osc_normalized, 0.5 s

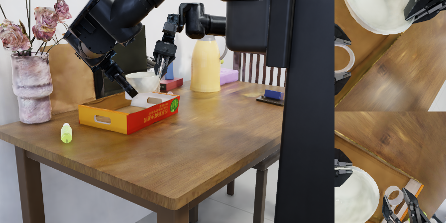R 371 -26 157, -8 46 -88, 78 58 23, 6. L 371 123 117, -38 -52 -77, -81 59 0, 45. Camera -532 1043 395, 61 -75 -26, -78 -63 0

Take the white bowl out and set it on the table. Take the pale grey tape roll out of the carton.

[-0.042, 0.000, 0.006, 0.007, 0.004, 0.026, 1.00, -0.013, 0.042, 0.009, -0.001, -0.001, 0.036, 0.36]
